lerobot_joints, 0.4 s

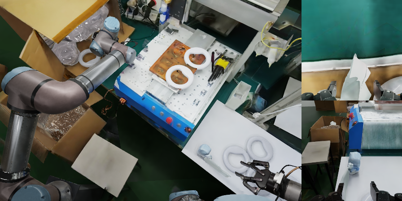R joints 21 -84 121 -83 -59 29, 351 -461 133, 26 74 -62, 94 -34 -1, 49. L joints 79 -36 59 -118 -69 -74, 853 381 41, 15 35 -93, -91 42 1, 68. Camera 186 -100 994, 39 11 -91, 28 -96 0
{"right_j1.pos": 21.0, "right_j2.pos": -83.8, "right_j3.pos": 120.6, "right_j4.pos": -82.5, "right_j5.pos": -58.7, "right_j6.pos": 28.8, "right_grip.pos": 56, "left_j1.pos": 79.3, "left_j2.pos": -36.5, "left_j3.pos": 59.2, "left_j4.pos": -117.8, "left_j5.pos": -68.8, "left_j6.pos": -74.3, "left_grip.pos": 78}

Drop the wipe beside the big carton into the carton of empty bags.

{"right_j1.pos": 21.0, "right_j2.pos": -83.8, "right_j3.pos": 120.6, "right_j4.pos": -82.5, "right_j5.pos": -58.7, "right_j6.pos": 28.8, "right_grip.pos": 56, "left_j1.pos": 79.7, "left_j2.pos": -36.0, "left_j3.pos": 59.0, "left_j4.pos": -118.3, "left_j5.pos": -69.1, "left_j6.pos": -73.6, "left_grip.pos": 78}
